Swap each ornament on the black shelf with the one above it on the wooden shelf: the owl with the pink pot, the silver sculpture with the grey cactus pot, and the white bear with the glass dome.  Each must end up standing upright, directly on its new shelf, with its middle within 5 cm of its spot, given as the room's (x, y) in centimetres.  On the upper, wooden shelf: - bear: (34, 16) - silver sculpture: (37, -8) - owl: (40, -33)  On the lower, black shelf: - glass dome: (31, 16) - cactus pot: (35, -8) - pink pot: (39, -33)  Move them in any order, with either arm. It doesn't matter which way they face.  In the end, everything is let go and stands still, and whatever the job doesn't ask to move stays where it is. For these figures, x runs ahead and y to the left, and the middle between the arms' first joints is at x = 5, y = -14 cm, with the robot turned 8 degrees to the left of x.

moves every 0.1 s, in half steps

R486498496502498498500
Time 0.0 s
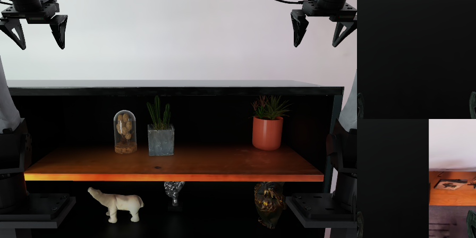C513 R589491423499588548600500502098 L413493422501589546600499500098

R473498492505498497500
R446502484507494495500
R429502477509494495500
R450498481508498497500
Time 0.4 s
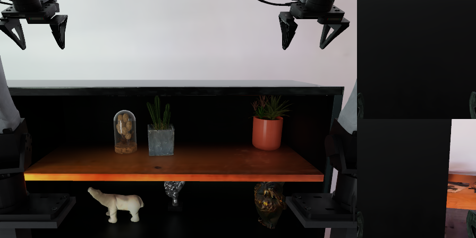C513 R578493420496587549599498510098 L413493422501589546600499500098

R454500485510500498500
R447506486511500496500
R442508485509498495500
R438504483512498498500
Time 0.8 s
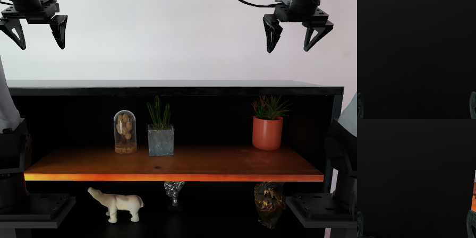C513 R568495417495586551598496517098 L413493422501589546600499500098

R442504485517500496500
R451504487515502496500
R449504486518500499500
R447502488520502499500
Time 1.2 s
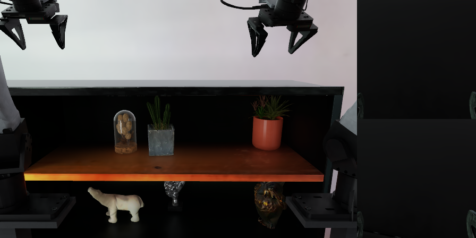C513 R557497414493584554597492524098 L413493422501589546600499500098

R455502489518502499500
R449500488520502501500
R447502490524502502500
R453502489522502501500
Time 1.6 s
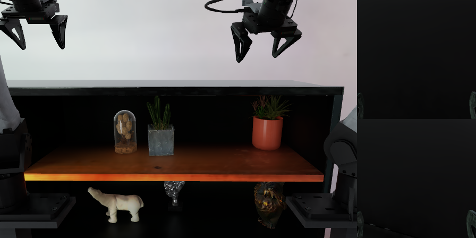C513 R546500409490580559594489531098 L413493422501589546600499500098

R449504490522504503500
R446506494524506504500
R442514493522506501500
R437516489524506504500
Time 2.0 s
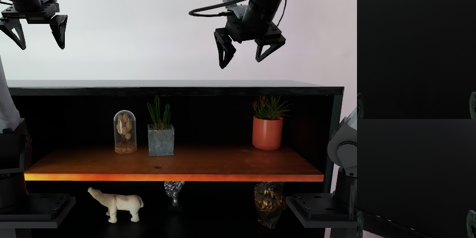C513 R535503405487575564593486535098 L413493422501589546600499500098

R435514488527508506500
R443508488527508508500
R442504485531508511500
R440504483534508513500
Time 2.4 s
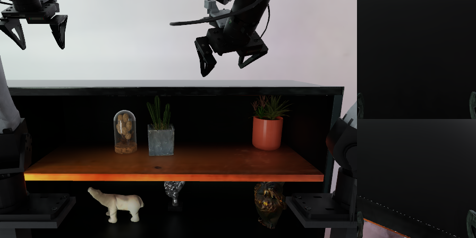C513 R524507400484568571591483537098 L413493422501589546600499500098

R446504484532508513500
R446504482532508515500
R442500479536508517500
R446500480534508515500
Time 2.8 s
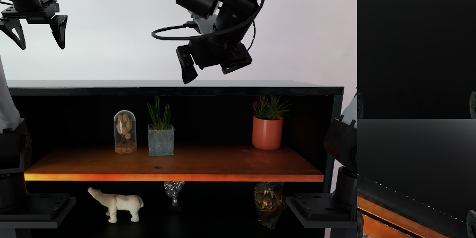C513 R513510395479558579591482538098 L413493422501589546600499500098

R445504478534508515500
R445504476538508518500
R451504477534506517500
R451514479534508517500
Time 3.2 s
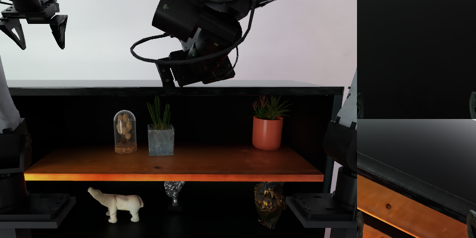C513 R503514389475546585591480537098 L413493422501589546600499500098

R448518482534510519500
R448522482532508519500
R449532490530510519500
R449536501525512520500
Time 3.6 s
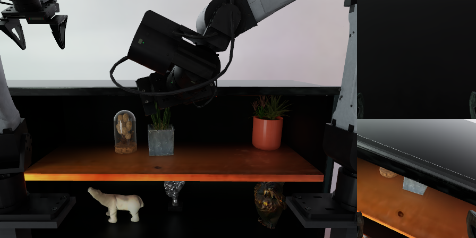C513 R494521386474534590592480534098 L413493422501589546600499500098

R451538505524512518500
R451542515520512517500
R453540527517514519500
R457536534515516518500
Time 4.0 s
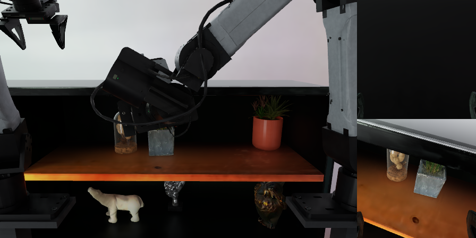C513 R485531387475527593594484529098 L413493422501589546600499500098

R457538542513516518500
R455540544512516518500
R456530538510514518500
R454530540510514518500
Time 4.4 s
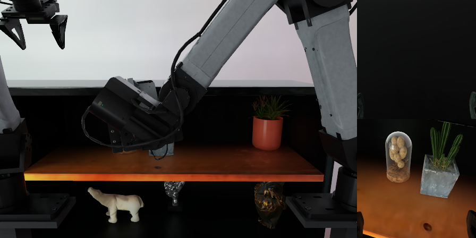C513 R479541393480524595597488523098 L413493422501589546600499500098

R451530541511512520500
R458528538512512518500
R461534543512512514500
R457532546512512512500
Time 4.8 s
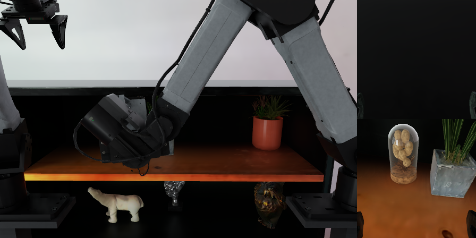C513 R473549399482520596598493519098 L413493422501589546600499500098

R461526545510512512500
R462526551511514510500
R463524557513514508500
R466522554513512506500
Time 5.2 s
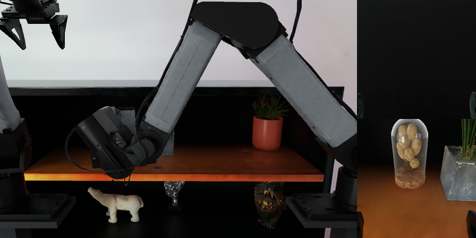C513 R466555407486516598599497515098 L413493422501589546600499500098

R473520559514514504500
R477512557512514502500
R476504555512514504500
R486502540510512503500
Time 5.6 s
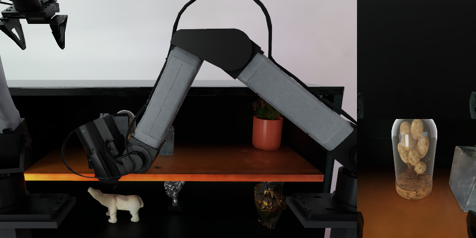C513 R461559416491512599600498510098 L413493422501589546600499500098

R493504533510512501500
R496506528508512499500
R496508528508514499500
R498508526506514499500
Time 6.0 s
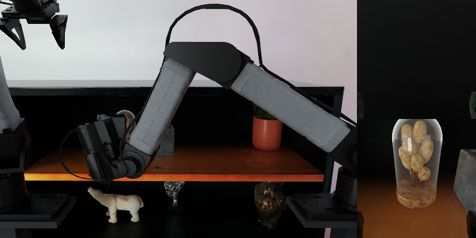C513 R459559420494508599600498506098 L413493422501589546600499500098

R503508523506512499500
R504508517504510499500
R502504514504508499500
R498502514504508499500
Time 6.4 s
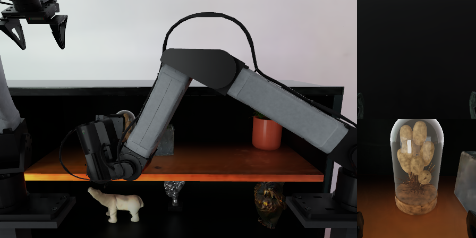C513 R459559422497506600600498503098 L413493422501589546600499500098

R496500514504508501500
R498502512504508501500
R503506508502508498500
R505508505502506498500
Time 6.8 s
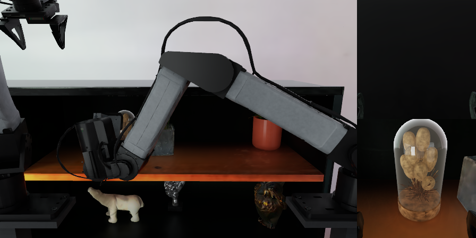C513 R457558424499505600600499501098 L413493422501589546600499500098

R508510503
R506510503
R506512503
R506514503
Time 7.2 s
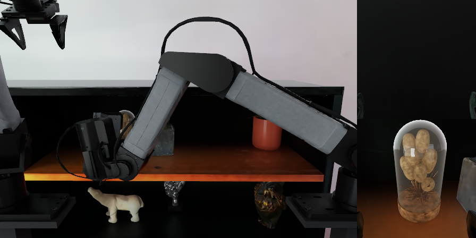C513 R457557424499504600600499501098 L413493422501589546600499500098

R506514503
R506512503
R506512503
R506512503
R506512503
R506512503
R506512503
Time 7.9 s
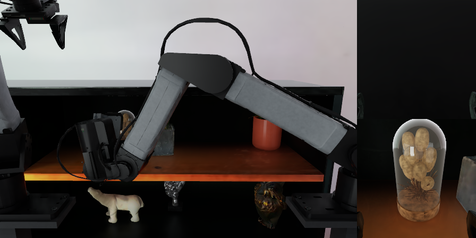C513 R457558424499504600600499501098 L413493422501589546600499500098

R506510503
R504504503
hold
hold
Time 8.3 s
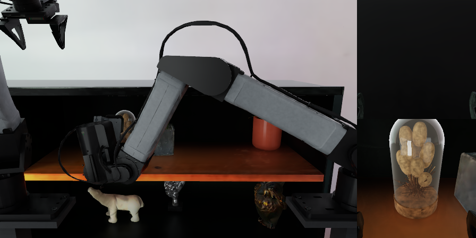C513 R458559424501504600600498499098 L413493422501589546600499500098

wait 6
R498500514498500500500
R496500524496502499500
R495498546494504497500
R495500558494504497500
R496506544494500497500
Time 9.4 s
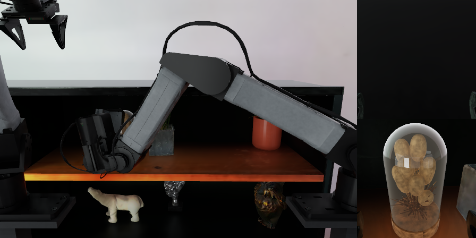C513 R458556432506505600600500494098 L413493422501589546600499500098

R496516538495498495500
R496524530493496495500
R494522529493496495500
R492518525494494497500
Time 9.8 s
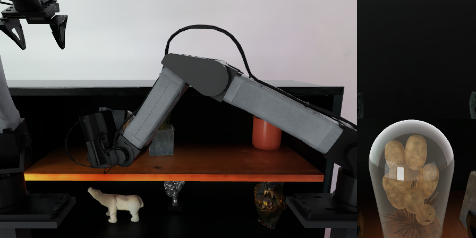C513 R459557438507506600600498493098 L413493422501589546600499500098

R491516521494494499500
R495518519496496499500
R494516515496496497500
R492516511
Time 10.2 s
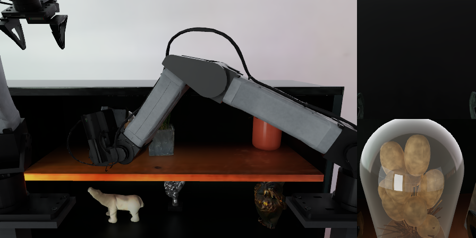C513 R459558441508507599600498492098 L413493422501589546600499500098

R492514511496496497500
R493512509496496497500
R493512505496496497500
R494512501496494497460
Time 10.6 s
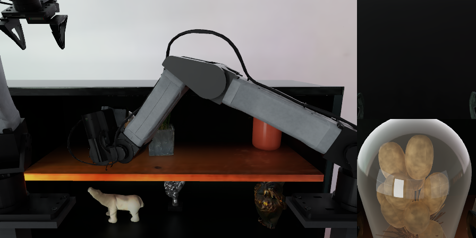C513 R459558442508507599600498492089 L413493422501589546600499500098

R494514499496494499460
R494512497496494499460
R494512497496494499460
R494512499496494499460
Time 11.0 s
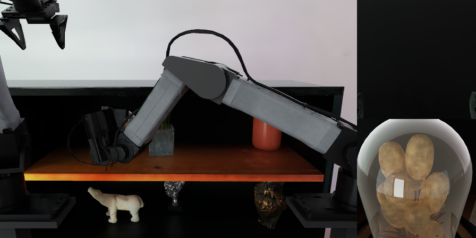C513 R459558442508507599600498492066 L413493422501589546600499500098

R494512499496494499460
R496510497498496500490
R498508498
R498508498
R498508498
R498508498
R498508498
R498508498
R498508498
R498506498
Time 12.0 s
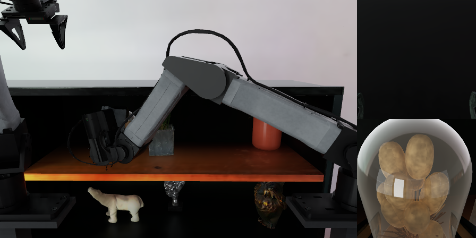C513 R459558442508507599600499492065 L413493422501589546600499500098

R498508498
R498508498
R494470485501498504490
R490434474504496511490
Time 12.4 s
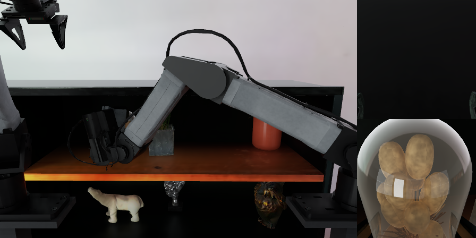C513 R459558442508507599600499492065 L413493422501589546600499500098

R495430453504494511490
R497424437506494515490
R498426419506490517490
R501428411507490519490
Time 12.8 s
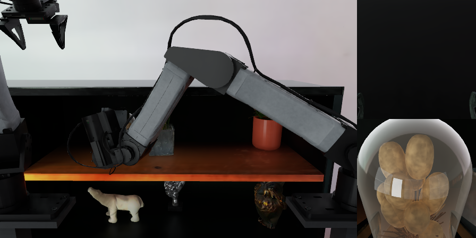C513 R461558433502509600600495499065 L413493422501589546600499500098

R515430415507490521490
R526430421507492523490
R544432434507496523490
R553432443506498525490
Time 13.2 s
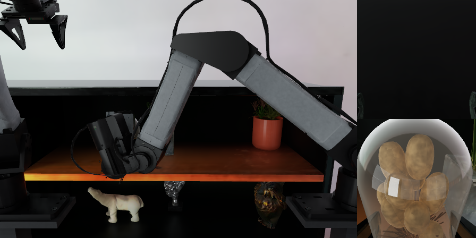C513 R467558420494510599600493507065 L413493422501589546600499500098

R563432457508500527490
R569434468508502527490
R573434485508508527490
R576436495508510525490
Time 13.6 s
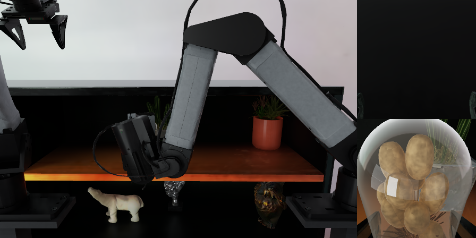C513 R480557415492510599599494509065 L413493422501589546600499500098

R549436499508510525490
R554438506508512525490
R561440511507514523490
R553444512507514519490
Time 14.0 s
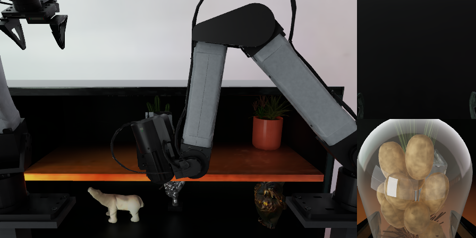C513 R488557414492509599600496508065 L413493422501589546600499500098

R556446518507516519490
R560448519507518521490
R577452524507520519490
R582452532507524519490
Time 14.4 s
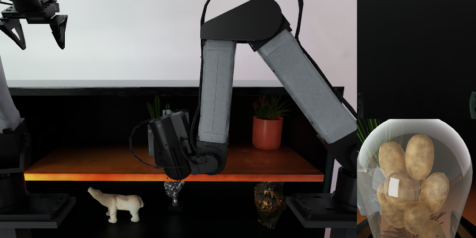C513 R501556417499509600600496502065 L413493422501589546600499500098

R577452538509524520490
R573454541509524520490
R568454544510524518490
R558454545510522516490
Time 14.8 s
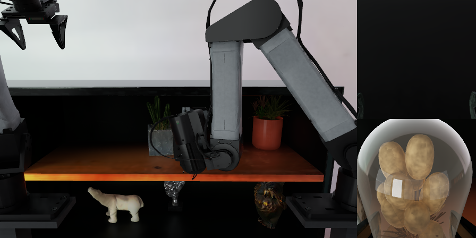C513 R513556423509509599600497492065 L413493422501589546600499500098

R535454534510516516490
R523468524508512513490
R518480517507508509490
R516488516505508507490
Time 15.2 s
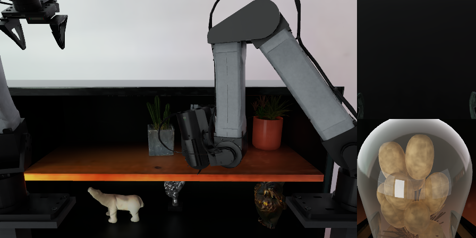C513 R519555428516508598599499484065 L413493422501589546600499500098

R516496515503508505490
R514500512504508503490
R509502509504506503490
R505500509503506505490
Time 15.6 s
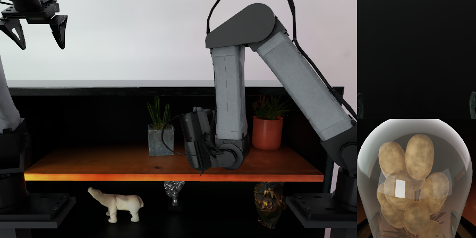C513 R522556430518508598598498482065 L413493422501589546600499500098

R504498511505506505490
R504496511505506505490
R501498508503504505490
R495496507502502502490
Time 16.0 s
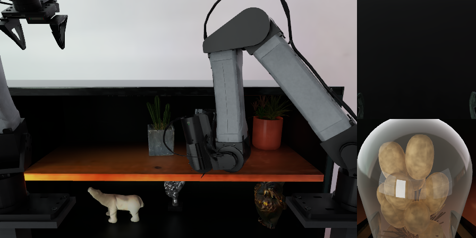C513 R523558430520508598598498480065 L413493422501589546600499500098

R495496507
R495496507
R495496505
R495496505
R495496505
R495496505
R495496505
R495496505
R496496501
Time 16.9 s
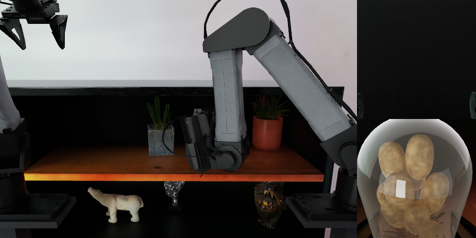C513 R523558431520508598598498480065 L413493422501589546600499500098

R498496502
hold
hold
hold
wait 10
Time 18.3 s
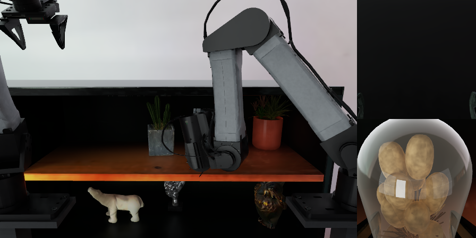C513 R522558431520508598598498480065 L413493422501589546600499500098

R500500500
R500502500500500500490
R500502500500500500534
R500500500500500500534
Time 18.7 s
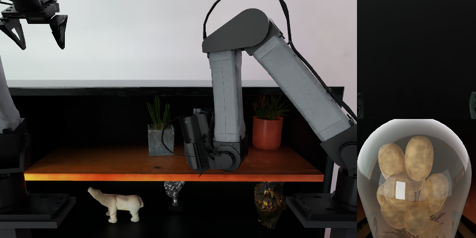C513 R522558431520508598598499480069 L413493422501589546600499500098

R500500500500500500529
hold
R500506498
R500506498497498495500
R500506498497498495500
R497496481497494495500
R493488463498490498500
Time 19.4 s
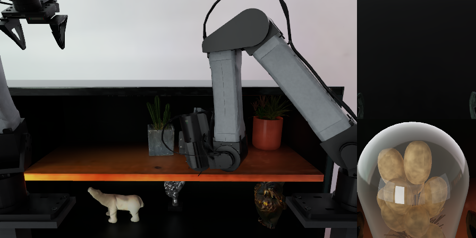C513 R522557432521507598598501479097 L413493422501589546600499500098

R495486439498484498500
R489480422498480500500
R474478419500474502500
R461480423500470502500
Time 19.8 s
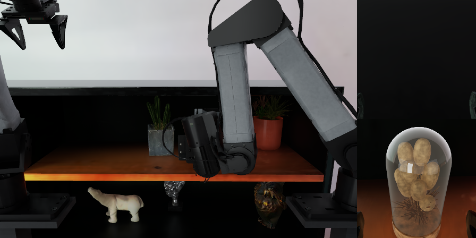C513 R519556419508508599600497492097 L413493422501589546600499500098

R464488440500476500500
R460500445499476496500
R451508448499476492500
R451512450499476490500
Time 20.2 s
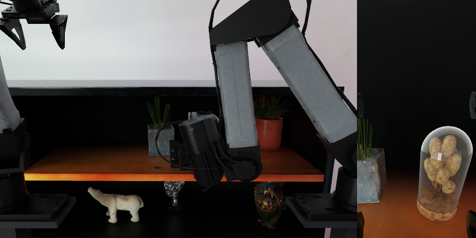C513 R511556410494508600600496506097 L413493422501589546600499500098

R443518447500476486500
R441522445500474484500
R449520450502478486500
R447522448502478484500
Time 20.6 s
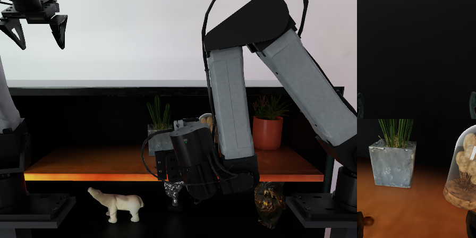C513 R502558401482508598598491518097 L413493422501589546600499500098

R445526447503478482500
R450522452502480484500
R449528450505482481500
R449534450505482479500
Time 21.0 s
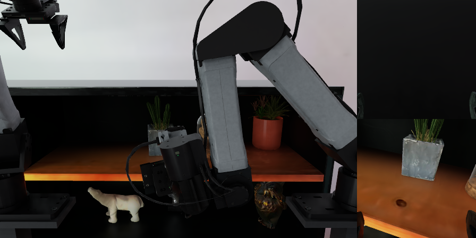C513 R493561394473507596595485528097 L413493422501589546600499500098

R454534455505486479500
R456542459505486477493
R455552465508488473493
R456562467508488471500
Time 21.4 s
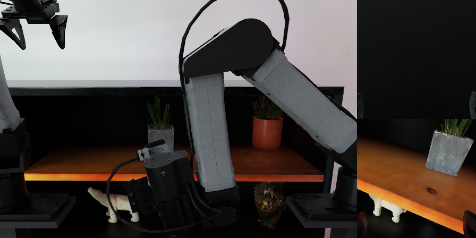C513 R484568387467507594591476533091 L413493422501589546600499500098

R457570479509488467492
R457570492509488467492
R455572501507490469495
R454576511507488467491
